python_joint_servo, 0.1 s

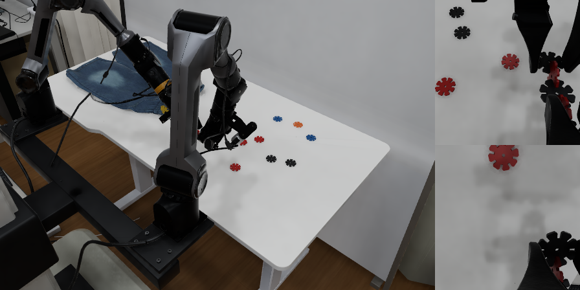R joints 18 102 -44 27 33 82, 247 -162 100, -3 25 -97, -100 -9 1, 31. L joints -46 118 -57 76 -27 -44, 241 -96 123, 6 -75 -66, -100 -9 1, 19. Camera -344 -717 794, 56 51 -66, 67 -74 0
right.servo_j([0.310, 1.780, -0.764, 0.463, 0.579, 1.433])
right.gripper.move(0.031)
left.servo_j([-0.808, 2.053, -0.997, 1.320, -0.472, -0.769])
left.gripper.move(0.019)

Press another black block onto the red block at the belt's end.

right.servo_j([0.310, 1.781, -0.756, 0.453, 0.580, 1.443])
right.gripper.move(0.000)
left.servo_j([-0.812, 2.055, -0.997, 1.337, -0.476, -0.783])
left.gripper.move(0.020)
